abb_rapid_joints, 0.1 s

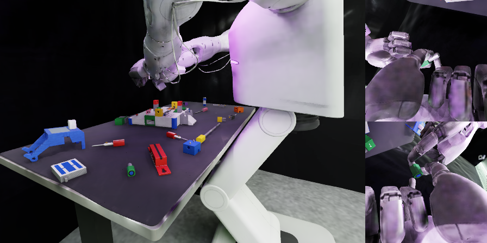R joints 90 -28 -11 85 -40 -21 -17, 543 76 241, 6 88 -47, -95 20 24, 34, tips -40 -73 200, -37 -114 199, -18 -75 99, 1 -78 90, 19 -87 80. L joints 89 -51 -20 101 -63 -43 -21, 541 92 214, 46 -72 -52, 87 47 14, 8, tips -38 87 192, -38 103 192, -17 75 101, 3 76 93, 21 82 84. Camera -30 775 243, 47 -85 -26, -88 -48 0
T_ROB_R: MoveAbsJ [90.1,-28.1,-10.7,85.1,-39.7,-20.9,-16.8], vmax, fine, tool0;
T_ROB_R: g_MoveTo 34.2;
T_ROB_R: Set_thumb [-40.3,-73.0,200.0];
T_ROB_R: Set_index [-37.0,-114.4,198.5];
T_ROB_R: Set_middle [-17.5,-74.6,98.9];
T_ROB_R: Set_ring [1.1,-78.3,90.5];
T_ROB_R: Set_little [19.4,-86.6,80.0];
T_ROB_L: MoveAbsJ [89.0,-51.5,-20.3,101.2,-63.5,-43.0,-21.1], vmax, fine, tool0;
T_ROB_L: g_MoveTo 8.2;
T_ROB_L: Set_thumb [-38.3,87.5,191.8];
T_ROB_L: Set_index [-38.3,103.2,192.4];
T_ROB_L: Set_middle [-16.6,74.8,100.8];
T_ROB_L: Set_ring [2.8,75.8,92.8];
T_ROB_L: Set_little [20.6,82.5,84.2];

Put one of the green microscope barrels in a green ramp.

T_ROB_R: MoveAbsJ [89.9,-27.8,-10.8,85.0,-39.9,-21.3,-16.6], vmax, fine, tool0;
T_ROB_R: g_MoveTo 36.8;
T_ROB_R: Set_thumb [-40.0,-73.9,199.7];
T_ROB_R: Set_index [-37.0,-114.3,198.5];
T_ROB_L: g_MoveTo 0.0;
